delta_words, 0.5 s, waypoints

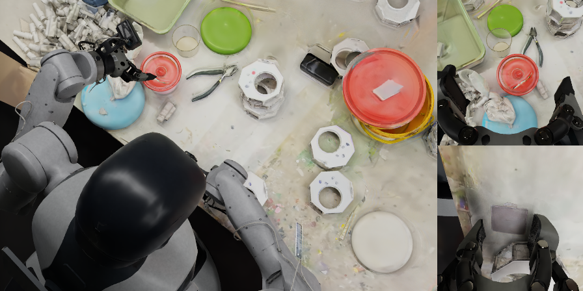R -20 1847 249, -16 98 12, 60 1 80, 62. L -194 1632 558, 70 59 39, 49 0 -87, 121. Camera 1858, 0 98 19, 100 0 0

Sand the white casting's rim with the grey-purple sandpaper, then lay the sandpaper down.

R up 2 away 2 tipaway 0 close 11
